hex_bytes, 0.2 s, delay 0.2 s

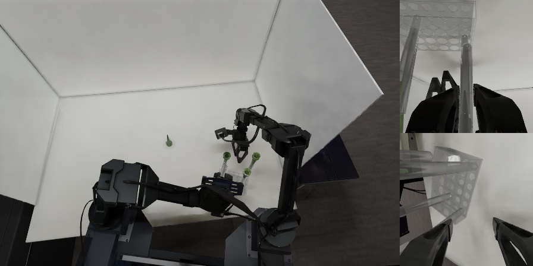R 189 908 382, -5 80 -60, -3 60 80, 51. L 106 845 279, 13 72 68, -98 0 20, 15. Camera 990, 2 87 49, 100 -2 0

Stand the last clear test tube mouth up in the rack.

8008008008008008003B97FF808805800800800FFF
